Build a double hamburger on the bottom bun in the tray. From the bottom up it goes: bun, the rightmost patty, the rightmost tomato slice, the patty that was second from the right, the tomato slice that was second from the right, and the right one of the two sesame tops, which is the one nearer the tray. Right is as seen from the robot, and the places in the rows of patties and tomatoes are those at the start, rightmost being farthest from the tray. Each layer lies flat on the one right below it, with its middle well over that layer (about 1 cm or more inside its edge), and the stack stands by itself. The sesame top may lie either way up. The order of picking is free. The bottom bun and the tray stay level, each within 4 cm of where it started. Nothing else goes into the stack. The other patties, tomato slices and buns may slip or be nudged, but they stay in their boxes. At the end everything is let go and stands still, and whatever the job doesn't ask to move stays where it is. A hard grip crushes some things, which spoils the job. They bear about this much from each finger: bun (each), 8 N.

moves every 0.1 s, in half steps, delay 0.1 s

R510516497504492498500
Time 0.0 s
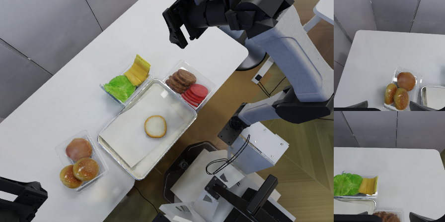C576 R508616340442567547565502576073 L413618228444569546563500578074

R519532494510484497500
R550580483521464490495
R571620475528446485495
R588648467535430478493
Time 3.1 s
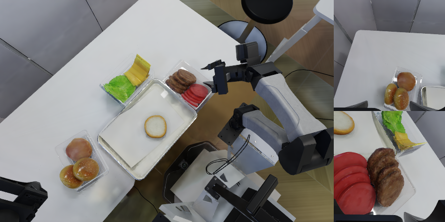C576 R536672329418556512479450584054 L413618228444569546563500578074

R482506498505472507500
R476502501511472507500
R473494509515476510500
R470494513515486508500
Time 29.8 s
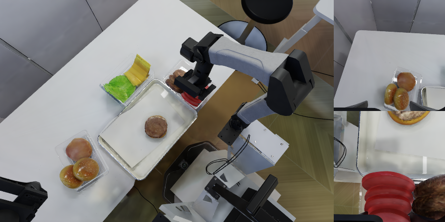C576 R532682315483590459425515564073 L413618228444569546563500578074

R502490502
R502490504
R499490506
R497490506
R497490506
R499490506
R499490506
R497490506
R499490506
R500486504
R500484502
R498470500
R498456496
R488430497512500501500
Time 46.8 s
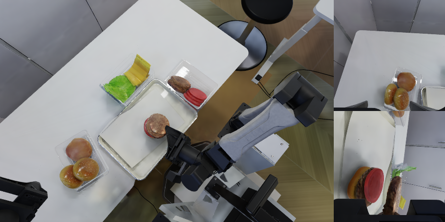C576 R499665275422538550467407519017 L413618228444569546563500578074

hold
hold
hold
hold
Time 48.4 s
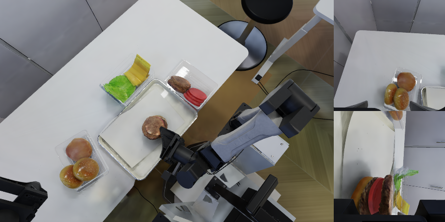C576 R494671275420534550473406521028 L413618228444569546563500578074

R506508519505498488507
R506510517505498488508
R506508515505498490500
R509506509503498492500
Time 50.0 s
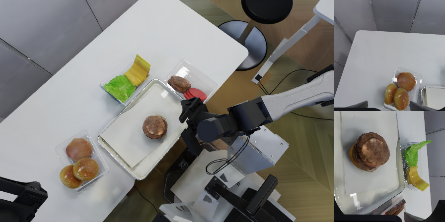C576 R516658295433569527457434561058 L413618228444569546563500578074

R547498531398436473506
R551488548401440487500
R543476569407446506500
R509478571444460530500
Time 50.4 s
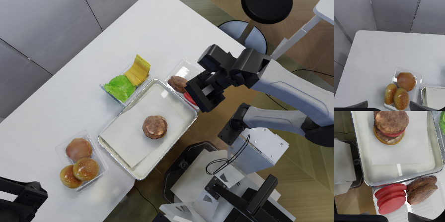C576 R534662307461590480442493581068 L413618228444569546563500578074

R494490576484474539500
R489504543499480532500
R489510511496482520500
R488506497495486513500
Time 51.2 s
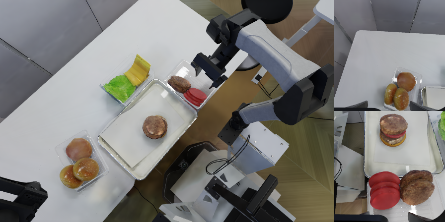C576 R534663318455579459432499573068 L413618228444569546563500578074

R499498492497500506500
R501498494
R503498494
R503500494
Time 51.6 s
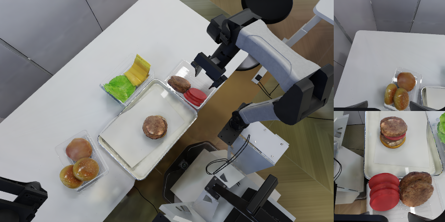C576 R534662318453578458431498573068 L413618228444569546563500578074

R503502494
R502502496
hold
hold
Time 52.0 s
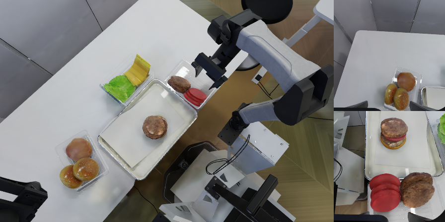C576 R534662317453577457431498573068 L413618228444569546563500578074

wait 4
R493510493494496499500
R486520484490494499500
R475536473482488498495
R467546466478486496495
R469542473480488496494
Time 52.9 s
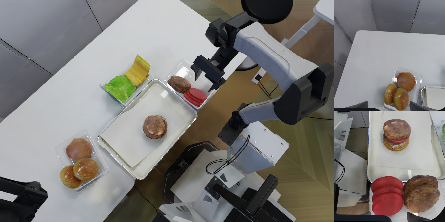C576 R533665314454575453429502571063 L413618228444569546563500578074

R473534473484492496500
R476530477488496499500
R482526478490498497500
R486522480490500495500
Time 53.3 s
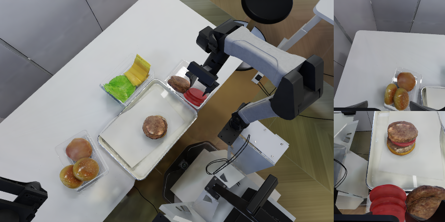C576 R529670311457573447426505567057 L413618228444569546563500578074

R488520481492500495500
R490518485492502495500
R493516487492502495500
R495514493494502497505
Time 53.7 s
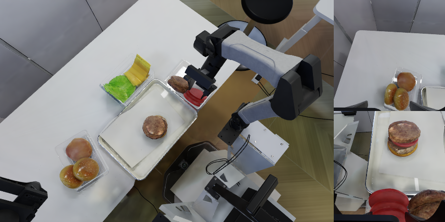C576 R528673309457572446426506567057 L413618228444569546563500578074

R497516494496500498505
R498516496496500498508
R498516498496500498506
R498514500
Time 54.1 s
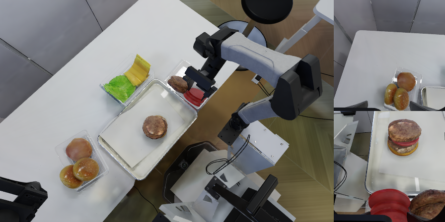C576 R528674309457572445426506567067 L413618228444569546563500578074

R498516498
R498514498
R498510498
R496508500
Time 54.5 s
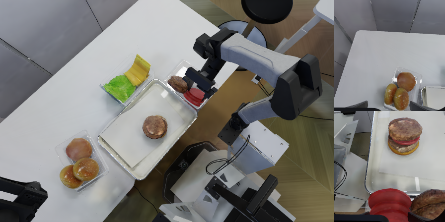C576 R528675308457572445426507567067 L413618228444569546563500578074

R496508500
R496508500
R496508500
R496506500
R498504500
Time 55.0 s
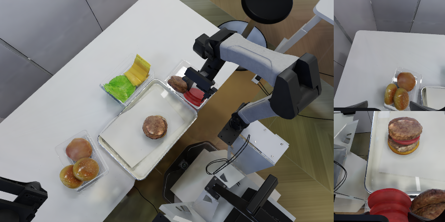C576 R528676309458572445426508567067 L413618228444569546563500578074

hold
hold
R498500500500500498506
R500500500500500498506
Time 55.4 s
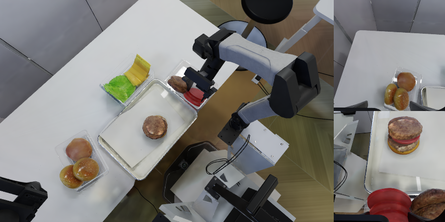C576 R528676309458571444426508567070 L413618228444569546563500578074

R502504502
R504506504
R505508507
R507510509
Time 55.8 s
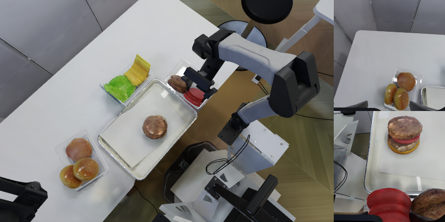C576 R528677309458571444426509567073 L413618228444569546563500578074

R509512509
R511512509
R509510507
R507506507
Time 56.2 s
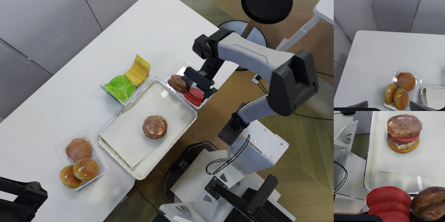C576 R529678309458571444426510567073 L413618228444569546563500578074

R508506505
R508506505
R508506505
R506504505
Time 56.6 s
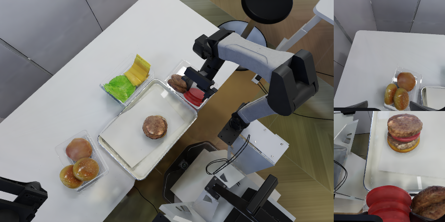C576 R529678309458571444426509567073 L413618228444569546563500578074

R506504505
R504502502
R504502502
R504502500
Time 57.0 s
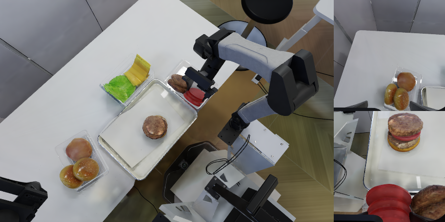C576 R529678310458571444426508566073 L413618228444569546563500578074

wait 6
R502502500
R502502500500500500495
R502502500498500500495
R502502500500500500495
R500502500500500500507
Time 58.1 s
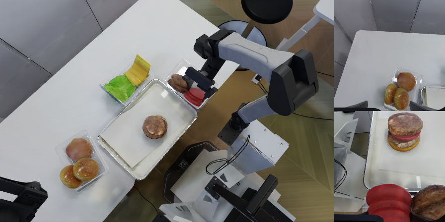C576 R529678310458571444426508567072 L413618228444569546563500578074

hold
R500496500
R498490502
R498490504
R497490506
R497490506
R495490506
R496490504
R496490504
R496490504
R493492505
R492492503
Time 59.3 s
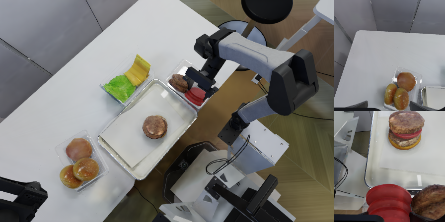C576 R530678310459572444426509566071 L413618228444569546563500578074

R490492503
R492494501
R492494501
R492496499
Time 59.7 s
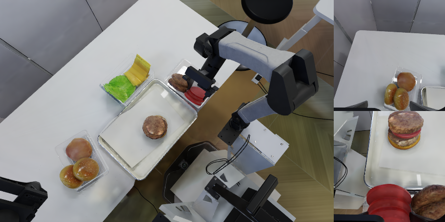C576 R530678311459573445426509566071 L413618228444569546563500578074

R494496499
R494498497
R496498498
hold
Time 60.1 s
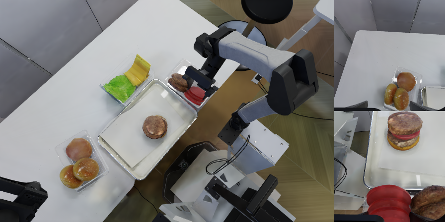C576 R530678311458572445426508566071 L413618228444569546563500578074

hold
hold
hold
R500496500 L501518508495508491500
R500492500 L502538514490514483500
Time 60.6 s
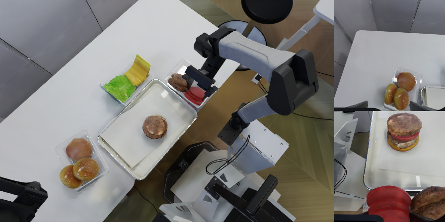C576 R529677311458572444426508567071 L413618228444569546563500578074

R500480500 L504586537476534463500
R498468500 L506622557467550448500
R498448498508500497500 L509646571465564436492
R498436496515500494500 L510654575465570432492
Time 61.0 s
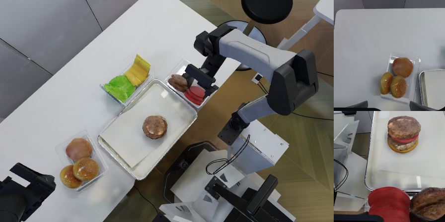C576 R529674311458571444426509567071 L414634231469587539573496568070

R489426489534500482500 L510634573476562445500
R484428482549502471500 L509618567486554458500
R461452466561506458500 L509574545496536477500
R446478460570516451500 L505542529503522488500
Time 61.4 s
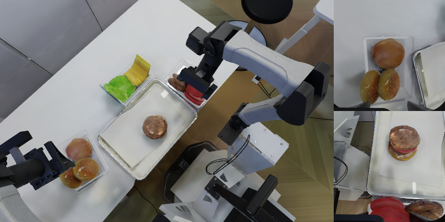C576 R522661306467585458421499561071 L416661241512597523586478546066

R433500447562524450500 L502514518506512497500
R427510448555532456500 L501506514504508498500
R415514449550534465500 L501508512502506498500
R403510443545530477500 L501508510
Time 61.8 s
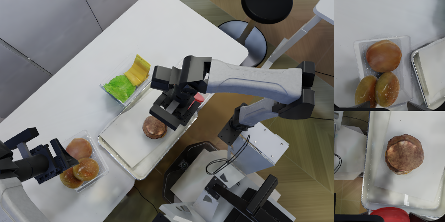C576 R506661291487598483420500560071 L416661242514596524588477542066

R404506441540526484500 L501508510
R408508440536520486500 L501508510
R425518450529518491500 L501506510
R436528457521514494500 L499504508
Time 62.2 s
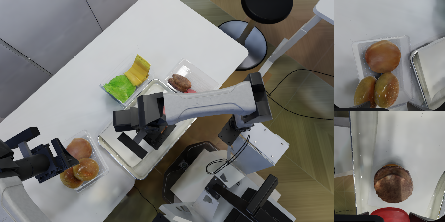C576 R491663279494600497423497564071 L416662242515596524588476541066

R462524476517512496500 L500500504
R477520488512508497500 L498498502
R492512499510506499500
R498506504508504499500
